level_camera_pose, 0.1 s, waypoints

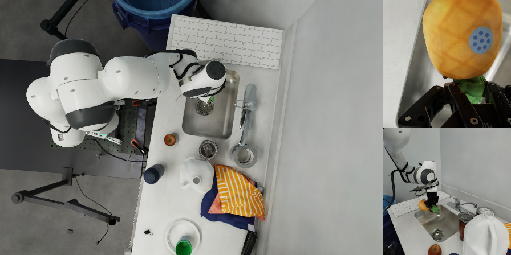R 72 1067 243, -1 100 1, 98 1 19, 35. Camera 1131, -1 100 6, 100 1 0
R518767311499600501598501519035

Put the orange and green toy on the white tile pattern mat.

R517767323500600501599500516000
